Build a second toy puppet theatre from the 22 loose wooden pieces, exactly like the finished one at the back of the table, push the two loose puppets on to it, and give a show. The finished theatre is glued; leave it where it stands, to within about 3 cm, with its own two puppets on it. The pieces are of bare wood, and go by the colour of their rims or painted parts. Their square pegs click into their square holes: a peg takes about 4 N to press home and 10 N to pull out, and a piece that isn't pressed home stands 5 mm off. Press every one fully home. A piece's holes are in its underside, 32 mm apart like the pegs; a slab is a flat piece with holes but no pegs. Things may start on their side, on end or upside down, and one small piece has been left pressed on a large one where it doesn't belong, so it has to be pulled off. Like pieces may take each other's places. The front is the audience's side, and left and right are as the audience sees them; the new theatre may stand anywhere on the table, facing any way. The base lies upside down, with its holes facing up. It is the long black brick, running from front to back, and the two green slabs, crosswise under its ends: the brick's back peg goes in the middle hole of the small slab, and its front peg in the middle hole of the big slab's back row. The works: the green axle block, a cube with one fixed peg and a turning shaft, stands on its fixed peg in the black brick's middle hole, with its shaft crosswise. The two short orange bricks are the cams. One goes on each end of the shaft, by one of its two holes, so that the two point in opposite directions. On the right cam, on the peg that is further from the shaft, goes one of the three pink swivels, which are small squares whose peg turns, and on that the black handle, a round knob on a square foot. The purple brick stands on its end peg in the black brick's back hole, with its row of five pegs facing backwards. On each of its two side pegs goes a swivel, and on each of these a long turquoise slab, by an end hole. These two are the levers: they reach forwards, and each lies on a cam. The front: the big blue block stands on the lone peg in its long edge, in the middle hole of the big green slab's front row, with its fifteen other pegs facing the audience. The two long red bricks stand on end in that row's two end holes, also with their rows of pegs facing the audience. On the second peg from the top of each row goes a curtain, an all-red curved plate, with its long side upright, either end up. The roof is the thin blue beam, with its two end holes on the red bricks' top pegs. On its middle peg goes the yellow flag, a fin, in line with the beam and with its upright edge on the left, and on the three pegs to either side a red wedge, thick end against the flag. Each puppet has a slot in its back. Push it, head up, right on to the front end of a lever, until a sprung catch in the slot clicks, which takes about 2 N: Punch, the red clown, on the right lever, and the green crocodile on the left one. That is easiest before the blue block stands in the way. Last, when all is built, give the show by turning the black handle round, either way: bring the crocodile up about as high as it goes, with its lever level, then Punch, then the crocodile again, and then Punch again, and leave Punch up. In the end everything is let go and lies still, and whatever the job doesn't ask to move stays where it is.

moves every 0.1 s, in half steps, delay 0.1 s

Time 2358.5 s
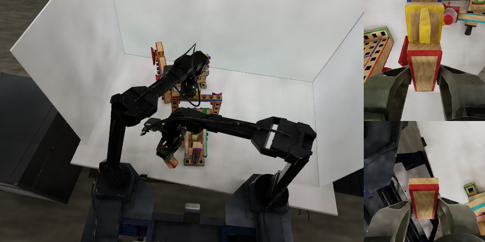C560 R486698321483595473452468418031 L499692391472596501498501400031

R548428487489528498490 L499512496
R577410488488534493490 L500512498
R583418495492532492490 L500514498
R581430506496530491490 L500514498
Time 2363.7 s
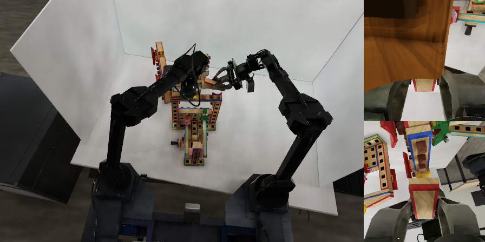C560 R531674394417555490502520598031 L499692391472596501498501400031

R503504503501504504490 L498514499
R505504503501504506490 L500514498
R505498503501504506490 L498514499
R505494505 L501512498
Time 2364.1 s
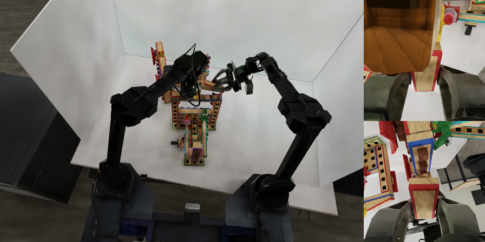C560 R530677394416554490502521598031 L499692391472596501498501400031

R505490505 L500512498
R505488503 L500512498
R505490503 L500514498
R505486505 L499514496
R505486503 L500512498
R505486505 L500514498
R505488505 L499514496
R507486503 L499514496
R505486505 L499512496
R507488504 L500514498
R505486505 L498514499
R505486503 L499514496
R505488503 L499516496
R505486505 L501514498
R505486503 L499514496
R507486504 L500514498
R507486504 L499514496
R505488503 L500514498
R505488503 L499514496
R505486503 L499514496
R505486503 L500514498
R505486505 L500514498
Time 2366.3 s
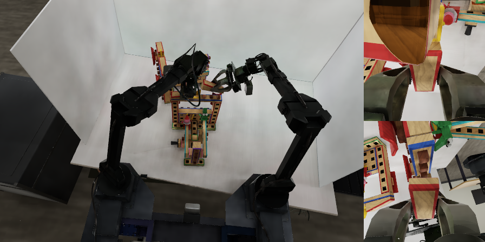C560 R530678394416554490503522598031 L499692391472596501498501400031

R505488505 L501512498
R502490501 L500514498
R502490501 L500514498
R502490500 L501512496
R504494499506500499490 L500514498
R507502496507500496490 L499514496
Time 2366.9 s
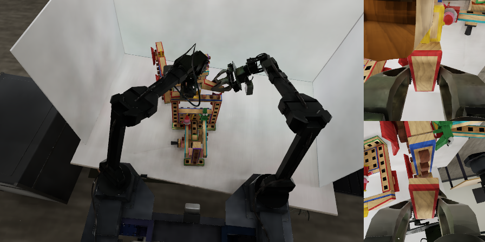C560 R531678394416553491503522598031 L499692391472596501498501400031

R507502494509498496490 L499514496
R507500496507500496490 L500512498
R509496496507500496490 L500514498
R509502496509498496490 L499516496
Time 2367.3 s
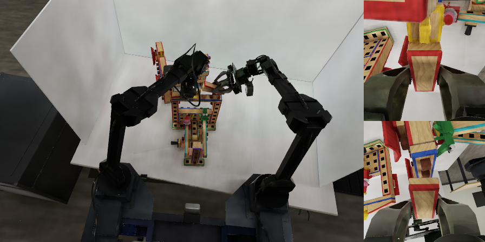C560 R532680394417555492503519598031 L499692391472596501498501400031

R509500494512498497490 L500514498
R507496496510500498490 L500514498
R504496499506502499490 L501512498
R504498499 L500512498
